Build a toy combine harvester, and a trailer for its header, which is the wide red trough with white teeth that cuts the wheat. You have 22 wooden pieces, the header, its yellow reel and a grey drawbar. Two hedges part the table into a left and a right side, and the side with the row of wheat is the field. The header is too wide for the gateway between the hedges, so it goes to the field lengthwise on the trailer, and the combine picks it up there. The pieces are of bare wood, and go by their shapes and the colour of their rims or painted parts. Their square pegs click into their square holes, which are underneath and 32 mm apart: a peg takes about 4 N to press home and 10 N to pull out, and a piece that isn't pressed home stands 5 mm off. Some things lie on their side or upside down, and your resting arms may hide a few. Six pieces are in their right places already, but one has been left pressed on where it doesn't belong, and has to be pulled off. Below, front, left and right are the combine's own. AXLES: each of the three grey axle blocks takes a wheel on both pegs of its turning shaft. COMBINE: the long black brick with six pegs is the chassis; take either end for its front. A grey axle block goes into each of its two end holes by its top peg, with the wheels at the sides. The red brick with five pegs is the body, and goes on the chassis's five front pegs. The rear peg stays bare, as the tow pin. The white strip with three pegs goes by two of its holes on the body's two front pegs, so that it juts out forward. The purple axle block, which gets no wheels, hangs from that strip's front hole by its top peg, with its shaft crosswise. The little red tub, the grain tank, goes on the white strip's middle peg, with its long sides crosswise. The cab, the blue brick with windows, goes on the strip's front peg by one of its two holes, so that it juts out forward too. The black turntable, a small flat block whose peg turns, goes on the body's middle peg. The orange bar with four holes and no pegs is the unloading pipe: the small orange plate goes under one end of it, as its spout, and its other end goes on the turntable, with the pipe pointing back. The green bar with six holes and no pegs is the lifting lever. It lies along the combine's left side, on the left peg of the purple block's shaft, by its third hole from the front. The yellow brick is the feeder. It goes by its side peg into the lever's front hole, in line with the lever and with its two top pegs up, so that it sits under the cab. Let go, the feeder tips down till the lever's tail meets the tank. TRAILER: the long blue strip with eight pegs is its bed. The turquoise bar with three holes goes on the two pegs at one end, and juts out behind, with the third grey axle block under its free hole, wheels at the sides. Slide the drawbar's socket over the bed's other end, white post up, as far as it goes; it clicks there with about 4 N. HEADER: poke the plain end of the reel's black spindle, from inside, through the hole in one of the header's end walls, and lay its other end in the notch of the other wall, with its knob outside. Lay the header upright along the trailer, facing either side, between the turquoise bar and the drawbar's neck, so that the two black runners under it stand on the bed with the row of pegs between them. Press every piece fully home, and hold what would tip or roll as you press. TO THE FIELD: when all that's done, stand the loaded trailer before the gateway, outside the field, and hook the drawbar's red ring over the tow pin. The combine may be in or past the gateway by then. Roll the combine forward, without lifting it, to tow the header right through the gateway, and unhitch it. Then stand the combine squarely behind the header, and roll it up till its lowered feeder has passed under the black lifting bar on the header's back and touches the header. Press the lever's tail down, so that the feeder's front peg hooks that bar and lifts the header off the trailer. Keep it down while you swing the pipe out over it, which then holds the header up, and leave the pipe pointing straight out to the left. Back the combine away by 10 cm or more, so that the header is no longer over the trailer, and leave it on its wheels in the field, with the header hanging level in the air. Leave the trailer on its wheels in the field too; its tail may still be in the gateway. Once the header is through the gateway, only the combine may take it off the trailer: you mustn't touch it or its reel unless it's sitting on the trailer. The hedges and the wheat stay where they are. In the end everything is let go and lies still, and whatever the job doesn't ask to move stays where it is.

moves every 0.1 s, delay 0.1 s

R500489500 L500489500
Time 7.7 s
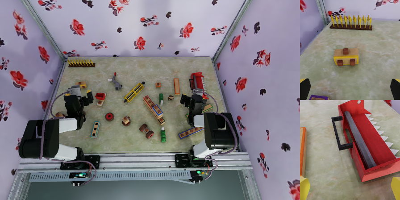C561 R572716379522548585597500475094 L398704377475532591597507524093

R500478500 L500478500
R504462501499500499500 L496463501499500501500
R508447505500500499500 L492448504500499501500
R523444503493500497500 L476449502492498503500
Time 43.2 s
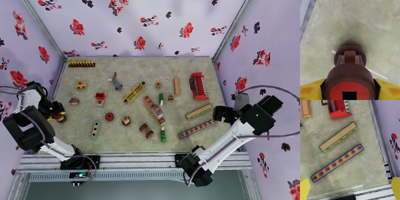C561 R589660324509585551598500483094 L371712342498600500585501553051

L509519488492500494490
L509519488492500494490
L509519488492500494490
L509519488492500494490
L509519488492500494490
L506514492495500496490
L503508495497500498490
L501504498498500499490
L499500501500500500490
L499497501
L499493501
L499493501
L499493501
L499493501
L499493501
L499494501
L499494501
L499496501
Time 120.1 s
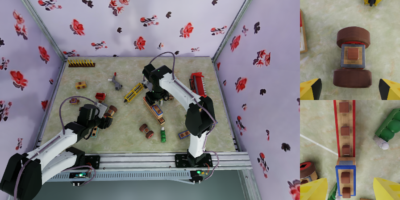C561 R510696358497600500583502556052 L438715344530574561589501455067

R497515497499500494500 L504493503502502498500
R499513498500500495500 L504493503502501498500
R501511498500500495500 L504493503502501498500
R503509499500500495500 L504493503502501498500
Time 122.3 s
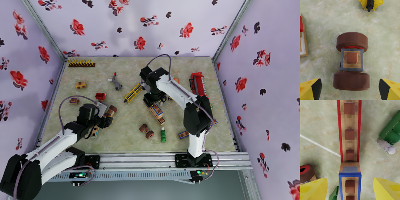C561 R509699357500600500583500556052 L439714345531572562589501454067

R502503499499500497500
R502503498499500497500
R502503499499500497500
R502503499499500497500
R502503498499500497500
R502503498499500497500
R502503499499500497500
R502512498
R502520498
R503530497
R502532498500500498500
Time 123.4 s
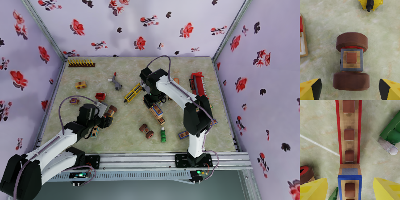C561 R509702357500600499583500556052 L439714345531572562589501454067

R500525500
R498521502
R498519503
R499519501
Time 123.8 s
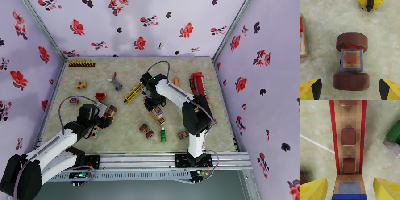C561 R510710356501600499583500556052 L439714345531572562589501454067

R499515501
R499514501
R500514500
R501516499
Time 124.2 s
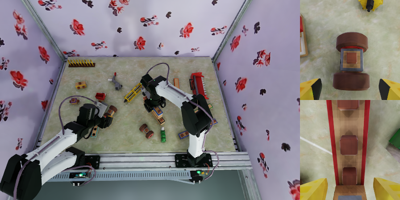C561 R509713356500600501583500556052 L439714345531572562589501454067

R501516498
R501515499
R501515499
R501512499
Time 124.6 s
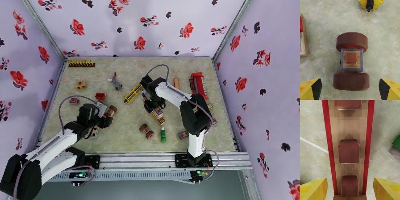C561 R509716356500600500583500556052 L439714345531572562589501454067

R502510498
R502508498
R502507497
R502506497
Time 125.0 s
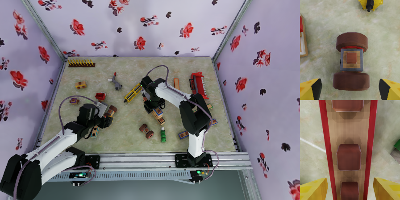C561 R509717357499600501583500556052 L439714345531572562589501454067

R502506497
R502506497
R502506497
R503506498
R503505498
R502502499
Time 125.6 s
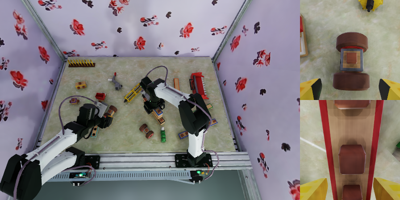C561 R509718356501600500582499557052 L439714345531572562589501454067

R502501500
hold
R501501500500500500460
R501501500500500500460
